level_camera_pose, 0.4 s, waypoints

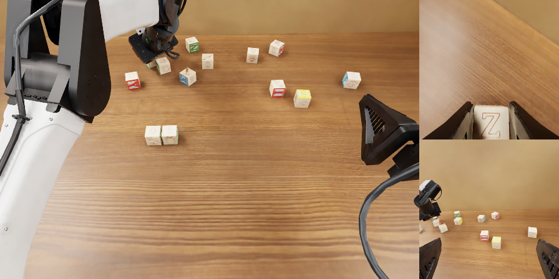R 239 232 239, -15 -1 99, 98 9 15, 91. L -166 407 617, -39 73 56, 75 -10 65, 31. Camera 442, 0 79 62, 100 1 0
R560558310485499599598509515091 L458602404461573556575490565031

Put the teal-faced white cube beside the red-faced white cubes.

L460588405462570560576487564018
